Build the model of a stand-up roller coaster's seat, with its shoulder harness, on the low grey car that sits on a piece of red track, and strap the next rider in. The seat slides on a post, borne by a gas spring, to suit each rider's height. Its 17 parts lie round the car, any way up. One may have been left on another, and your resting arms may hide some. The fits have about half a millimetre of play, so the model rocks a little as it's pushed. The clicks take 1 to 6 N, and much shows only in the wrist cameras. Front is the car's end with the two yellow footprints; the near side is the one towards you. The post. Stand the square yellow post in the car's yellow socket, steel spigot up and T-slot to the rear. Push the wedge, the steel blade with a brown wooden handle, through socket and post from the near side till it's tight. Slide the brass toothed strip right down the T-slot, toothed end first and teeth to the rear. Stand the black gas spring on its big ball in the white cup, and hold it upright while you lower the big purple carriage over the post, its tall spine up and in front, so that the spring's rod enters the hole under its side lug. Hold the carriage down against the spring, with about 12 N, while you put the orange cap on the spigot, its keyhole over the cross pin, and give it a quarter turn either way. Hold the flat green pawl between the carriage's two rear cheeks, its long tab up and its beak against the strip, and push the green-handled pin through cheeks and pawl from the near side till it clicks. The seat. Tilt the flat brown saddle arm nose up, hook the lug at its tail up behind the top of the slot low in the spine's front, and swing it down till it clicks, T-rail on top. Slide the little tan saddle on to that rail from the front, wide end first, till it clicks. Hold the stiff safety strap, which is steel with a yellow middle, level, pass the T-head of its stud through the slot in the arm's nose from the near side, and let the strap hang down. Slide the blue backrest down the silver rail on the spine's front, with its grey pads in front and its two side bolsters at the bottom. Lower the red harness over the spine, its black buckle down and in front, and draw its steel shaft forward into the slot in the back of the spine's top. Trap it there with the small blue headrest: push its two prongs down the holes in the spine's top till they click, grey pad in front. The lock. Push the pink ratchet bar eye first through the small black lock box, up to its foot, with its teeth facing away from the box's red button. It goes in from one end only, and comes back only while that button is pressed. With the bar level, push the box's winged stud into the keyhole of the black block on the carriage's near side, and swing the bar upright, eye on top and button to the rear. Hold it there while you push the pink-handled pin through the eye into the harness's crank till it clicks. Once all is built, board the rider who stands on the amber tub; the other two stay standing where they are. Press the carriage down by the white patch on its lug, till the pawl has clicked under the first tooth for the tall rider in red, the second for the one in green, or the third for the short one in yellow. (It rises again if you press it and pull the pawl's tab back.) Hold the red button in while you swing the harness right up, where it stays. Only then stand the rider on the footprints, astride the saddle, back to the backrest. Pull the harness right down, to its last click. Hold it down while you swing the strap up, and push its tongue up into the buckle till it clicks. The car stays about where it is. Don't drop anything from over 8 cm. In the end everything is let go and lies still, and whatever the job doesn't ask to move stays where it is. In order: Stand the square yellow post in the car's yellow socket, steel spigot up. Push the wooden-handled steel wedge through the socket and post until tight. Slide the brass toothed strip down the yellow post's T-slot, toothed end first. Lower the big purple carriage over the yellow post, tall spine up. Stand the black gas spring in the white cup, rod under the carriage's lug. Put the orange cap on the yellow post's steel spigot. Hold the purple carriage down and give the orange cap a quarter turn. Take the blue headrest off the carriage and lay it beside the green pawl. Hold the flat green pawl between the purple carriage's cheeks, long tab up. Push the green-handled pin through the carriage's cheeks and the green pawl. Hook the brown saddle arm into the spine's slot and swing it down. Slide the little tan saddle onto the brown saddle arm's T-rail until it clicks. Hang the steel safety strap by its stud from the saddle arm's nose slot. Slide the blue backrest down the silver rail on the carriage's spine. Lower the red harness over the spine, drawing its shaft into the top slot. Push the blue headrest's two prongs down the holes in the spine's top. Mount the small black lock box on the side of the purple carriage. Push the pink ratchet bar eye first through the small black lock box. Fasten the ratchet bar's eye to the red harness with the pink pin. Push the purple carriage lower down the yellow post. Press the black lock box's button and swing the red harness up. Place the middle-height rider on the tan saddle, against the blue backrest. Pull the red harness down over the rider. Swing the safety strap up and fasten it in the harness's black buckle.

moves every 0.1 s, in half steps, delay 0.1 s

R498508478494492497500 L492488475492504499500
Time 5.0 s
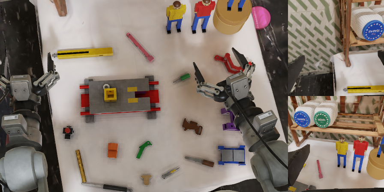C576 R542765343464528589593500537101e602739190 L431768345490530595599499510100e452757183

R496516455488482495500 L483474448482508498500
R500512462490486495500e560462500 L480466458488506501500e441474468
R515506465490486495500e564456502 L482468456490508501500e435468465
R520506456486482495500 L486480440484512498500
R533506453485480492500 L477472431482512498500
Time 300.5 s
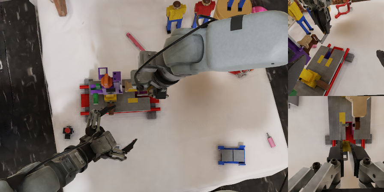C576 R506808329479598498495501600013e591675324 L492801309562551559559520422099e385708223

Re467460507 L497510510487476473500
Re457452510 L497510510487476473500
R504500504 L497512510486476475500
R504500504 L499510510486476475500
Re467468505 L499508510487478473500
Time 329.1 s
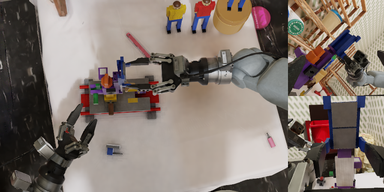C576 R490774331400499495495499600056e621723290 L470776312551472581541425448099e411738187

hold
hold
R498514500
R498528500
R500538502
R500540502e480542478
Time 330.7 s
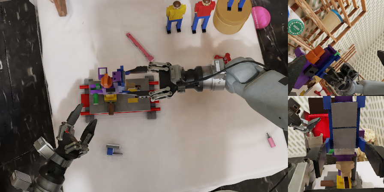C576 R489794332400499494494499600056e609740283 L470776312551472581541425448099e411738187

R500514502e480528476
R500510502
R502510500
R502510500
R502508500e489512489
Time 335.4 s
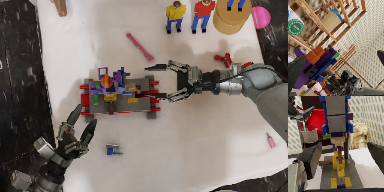C576 R504802336400505506507504600066e612745267 L470776312551472581541425448099e411738187

R558524526490530481485e552484441
R560516526490532483490
R562512522490530483486
R561514518490528483490
R561514514490528483486
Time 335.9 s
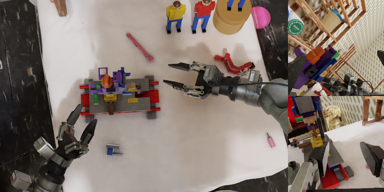C576 R520808344408524532536510593045e625739256 L470776312551472581541425448099e411738187

R561514514488530483490
R563514512488530483486
R561512512490528483491
R563514512490528483494
R563514512490530483500
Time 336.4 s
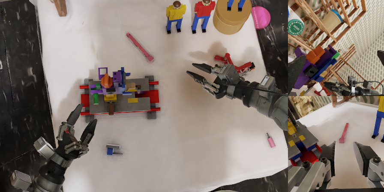C576 R537813349426542552561511578028e635731248 L470776312551472581541425448099e411738187

R563514508488530483500e519478468
R562514506487528485500e515484469
R563514510489530485500
R561516510490528483500
R534508503493516489500
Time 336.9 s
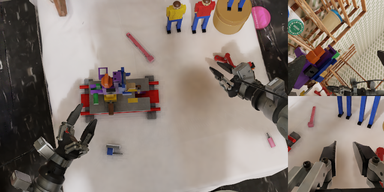C576 R554818352450559564582507557027e639726242 L470776312551472581541425448099e411738187

R528504505495514491500
R534510505495516491500
R532508503495514491500
R526508503497512494500
R514502503498508498500
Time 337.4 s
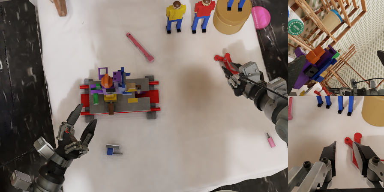C576 R562820353463565567588502547027e640725241 L470776312551472581541425448099e411738187

R512504501496506498500
R514504501496508496500
R514502503498508496500
R512504501498506498500
R514506501498506498500
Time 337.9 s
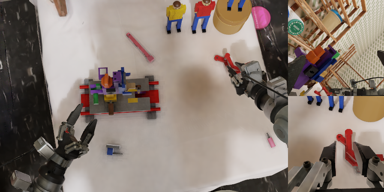C576 R565821353468567567591501542027e639726240 L470776312551472581541425448099e411738187

R514504501498506496500
R508502499
R500500500
hold
hold
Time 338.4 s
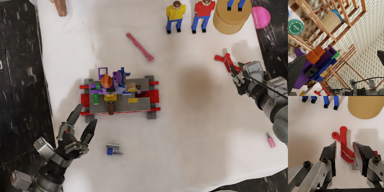C576 R567822353471568567592499540027e638727240 L470776312551472581541425448099e411738187

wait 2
R495514514
R489528529
R487530531
R491526527
R494518518
R495514514
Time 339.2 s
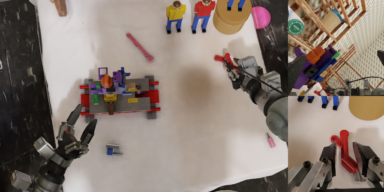C576 R565828359472568568592500539027e634732242 L470776312551472581541425448099e411738187

R497508508498500500473
R498504502498500500473
R498500502500500500484
R500498502500500500492
R498498500500500500492
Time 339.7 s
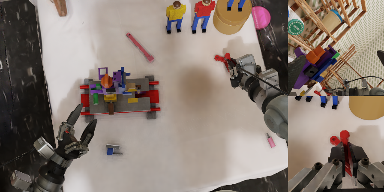C576 R565829360472569567592500539010e634733243 L470776312551472581541425448099e411738187

R500500500500500500492
R500478500
R500456500
R500444504
R498448502
R498470500
R498488500
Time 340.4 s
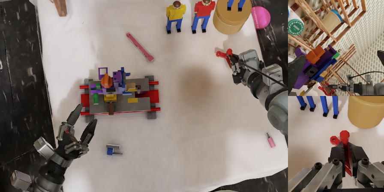C576 R564819360472569567592500539010e637729243 L470776312551472581541425448099e411738187

hold
hold
hold
R486500475495496510492 L505502486501506510470
R473500451490492519492 L513504471502512520470
R462492442487490525492 L510502463504516524460
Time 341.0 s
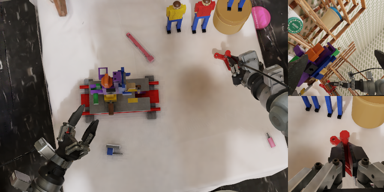C576 R561819355465569563591508541010e638727242 L471776310556475579545429446076e408736187

R455484445487490525492 L512500459504518524463
R464484460492492519492 L509500469502514520474
R462482462492492519492 L509500469504512520472
R454476457488490523492 L514500463504516522481
R459476466490492521492 L509500469502514520488
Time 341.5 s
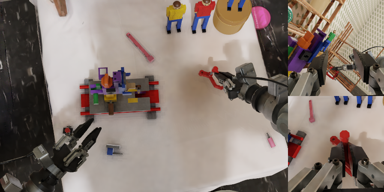C576 R550815343446566553583531547010e641723240 L474778300570486570550440438029e401727186

R461476468490492521492 L513500471504512520500
R452474461488490523492 L521500468506514523500e483472492
R461476468490492519492 L519498472504514520500e487476493
R459474468492492519492e495506489 L517496490502510516500
R452472461490490523492e493510489 L522496500504510517500
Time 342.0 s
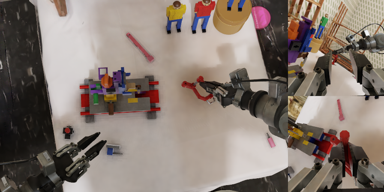C576 R539809335431559542572549549010e641722239 L478779294579499561553451431026e396721185

R457474468490492521492 L522494502505510513500
R459474470490492521492 L510494503502504504500
R451470465488490523492 L502496500
R457474472490492519492
R456472474490492521492
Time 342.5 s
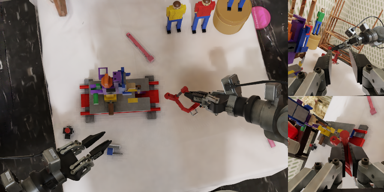C576 R528802326418548531557567548010e640725238 L480778295581502558553455428026e395720186

R449468467487490525492
R457474472490492521492
R457472472490492521492
R451468467488490523492
R457472472490492519492
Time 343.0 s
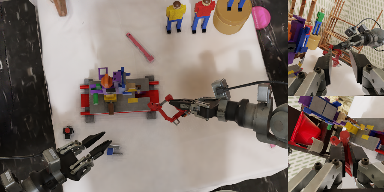C576 R516794318407532520538581544010e637729239 L480778295581502558553455428026e395719186

R457470472490492521492
R451466467487490525492
R457472472490492521492
R462474474490492519492
R462474474490492517492e488514517
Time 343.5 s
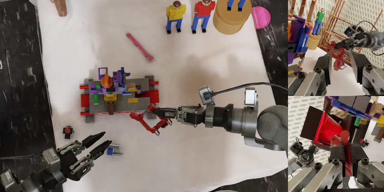C576 R505786310402516510519590538010e633734240 L480778295581502558553455428026e395719186

R466478477492494515492e490510519
R472482479495494514492
R485490488495496508492
R487492491495496508492
R487490491497498508492
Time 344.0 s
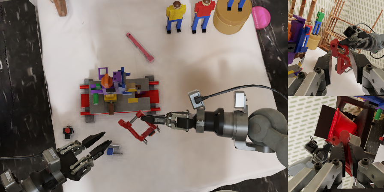C576 R499782306400507505508594534010e630737242 L480778294581502558553455428026e395719186

R485492488497498508492e498500516
R487492489497498506492e502496518
R489494491498496504492
R491492493497498506492
R491492491497498506492
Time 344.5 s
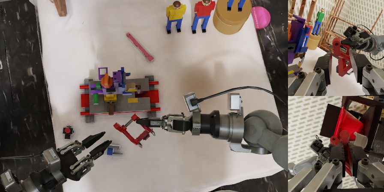C576 R496780304400502503503595532010e630737244 L480778294581502558553455428026e395719186

R493496493
R496496498
Re503496512
Re503496512
hold
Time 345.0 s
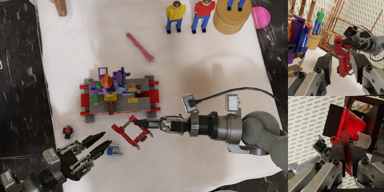C576 R496780303400500503501595530010e629738245 L480778294581502558553455428026e395720186

hold
hold
L509500509
L517500516
L521498516
L517496514500502498500
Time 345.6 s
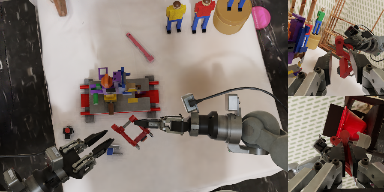C576 R495779303400500503501595531010e630737245 L482779296581502559553455428026e396721187

L511498511
L509498511
L511500509
L513502511
L513500511
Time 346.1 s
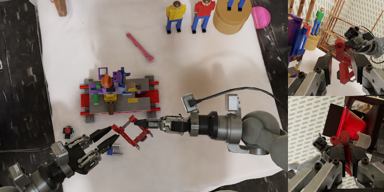C576 R495779303400500503501595531010e630737245 L485779298582502558552454428026e397723188

L507498507502500500475
L502500502500500500475
L500500502500500500484
L500498502500500500490
L500498502500500500490
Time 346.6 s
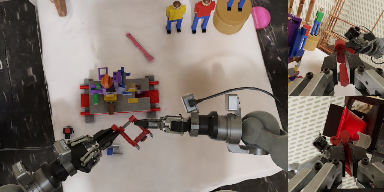C576 R496779303400500503501595531010e630737245 L486778299581501558552454428011e398724188

L502498502502500500490
L500500502
L500500502
hold
hold
R500502498500500500514
R500502498500500500514
R500500498500500500511
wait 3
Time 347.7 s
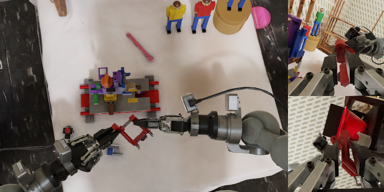C576 R495779303400500503501595531022e630737245 L486778300581501558552454428011e398725189

hold
R518502500
R532502499
R536502502
R524502504
R520500504
R520500502
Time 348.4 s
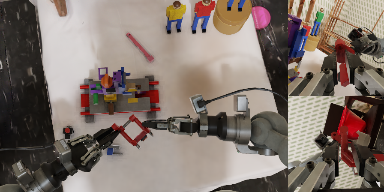C576 R501779302400500502501595531022e633733245 L486778300581501558552454428011e398725189

R520500502
R516500504e511486511
R516500504e511486513
R516502502
R512500501
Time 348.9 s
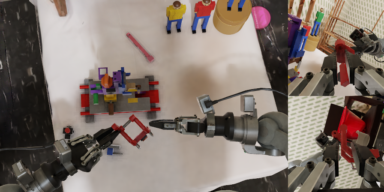C576 R506779302400500503501595531022e635731246 L486778300581501558552454428011e398725189

R508500503
hold
hold
hold
R499488526510498503527 L504494484491494505490
R497474550520494504527 L507486471483486510490
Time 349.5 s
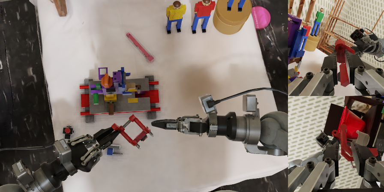C576 R507779303400500502500594533029e635731248 L485779300580504560555454430011e396721187

R493472572526494503540 L514470463479484510490
R493478576526494503540 L517460470479484508490
R493486568522496502530 L516460477483486506490
R487492569522496502530 L513460493483486506490
R479494568524494504520 L505462511481484508490
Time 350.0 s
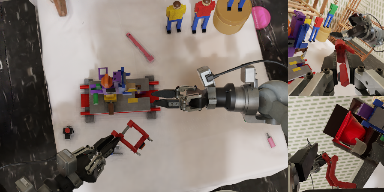C576 R505774319400497496496585552087e628736258 L486773295568523570569449449011e390706183

R477492568522494504512 L505460515483486506490
R470496563522496502500 L504464522486484501490
R460498562524496502500 L501472530486480495490
R458496554520494504500 L499476530490480495490
R459498546520496502500 L496480538491476491490
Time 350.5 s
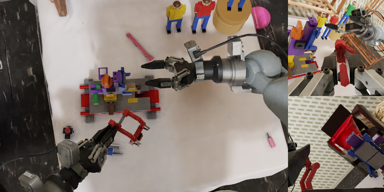C576 R496772333401495490489573567100e617741270 L485767301555534576577445469011e389704183

R456502542520496502500 L493482548487470489490
R470500523512496501500 L493488554487466487490
R487500511 L494488556491466485490
R502502502 L493498554502468484490
L495504550510470485490
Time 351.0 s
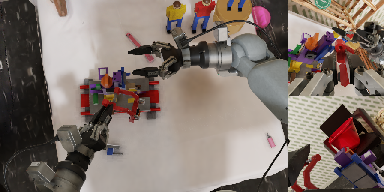C576 R491772338401495487487567573100e609743277 L482765314535534587575434496011e397718182

L493514529505480490490
L496516524507484493490
L491512527511484493490
L496520522509484491490
L494516518507488495490
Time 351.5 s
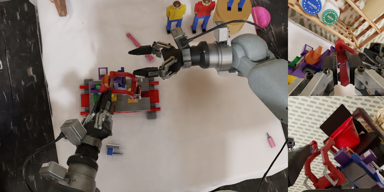C576 R491773338401495487487567573100e609743277 L480768322522524594570429502011e407732181

L499512510502494496490e514516505
L497510508502494496490
L497508512504492496490
L499510512504492496490
L499510512506492497490
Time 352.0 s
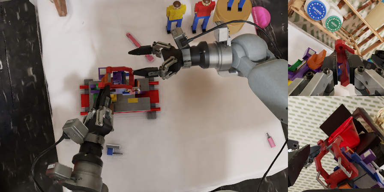C576 R491773338401495487487567573100e610743277 L479771324516520597567426504011e412737181

Re505492509 L499508512506492497490
Re505492509 L499508506
hold
hold
hold
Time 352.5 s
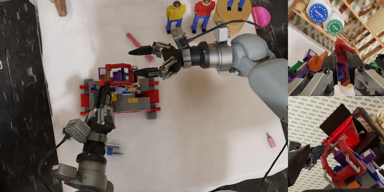C576 R491773338401496487487567573100e610742278 L479772325513518598566425505011e416740181

L500506502502500502490
L502512500504500504490
L502518500
L502518500
L500512500e517508488
L502510500e521508486
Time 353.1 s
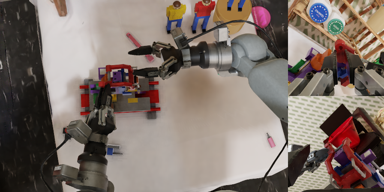C576 R491773338401495487487567573100e610742278 L479774326513516598568426503011e417741181

L500516498
L500514498
L500508498
hold
hold
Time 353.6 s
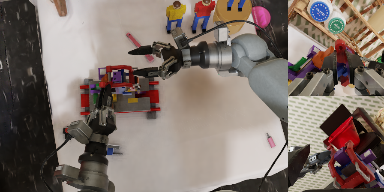C576 R491773338401495487487567573100e610742278 L479776326513516598568426503011e420742180

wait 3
L500502500
L502504498
L504502500
L506502501
L506500501e517506492
L506502501e519508490
L504502500
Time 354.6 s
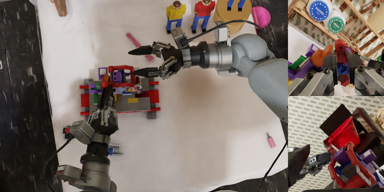C576 R491773338401495487487567573100e610742278 L480777326513516598568426503011e422743179

L506502501
L506500499
L508500499
L508502499
L506502499
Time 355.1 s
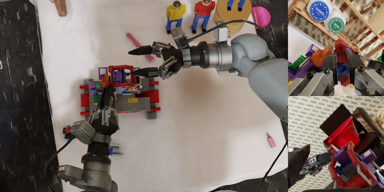C576 R491773338401495487487567573100e610742278 L480777326512516598568427504011e423744179

L506502499
L506500499
L506500499
L504500500
hold
hold
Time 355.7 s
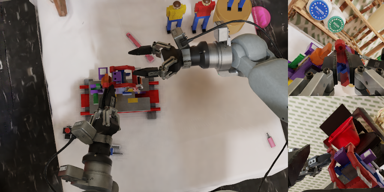C576 R491773338401495487487567573100e610742278 L481777326513516598568426503011e424744179

L508500501
L514500501
L516500500
L512500499
L508500501
L506500501
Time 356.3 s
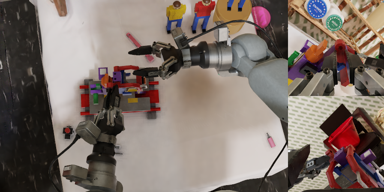C576 R491773338401495487487567573100e610742278 L484777326513516598567426504011e425745179

hold
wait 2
L502500500499500506490
L502500500501500514490
L502498500498500516490
L502498500499500514490
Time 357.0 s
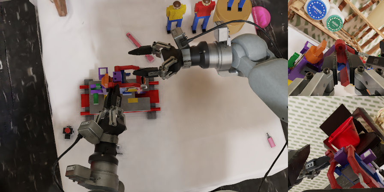C576 R491773338401495487487567573100e610742278 L484777326511517598573432504011e425746179

L502498500499500512490
L502498500499500514490
L502498500499500508490
hold
hold
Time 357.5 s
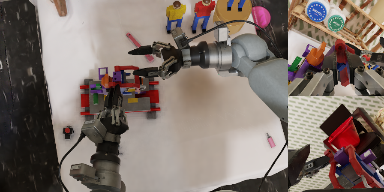C576 R491773338401495487487567573100e610742278 L484776326509519598579439504011e426746180

hold
L500500500500500500516
L500500500500500500516
L500500500500500500514
L496500502500500500505
L496500502
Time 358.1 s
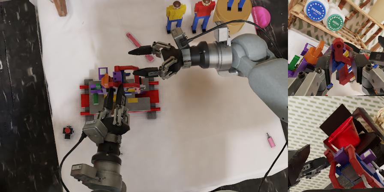C576 R491773338401495487487567573100e610742278 L485776326510519598579438504026e425746180

L496500502
L496500502
hold
L487484493
L476468484
L472460481
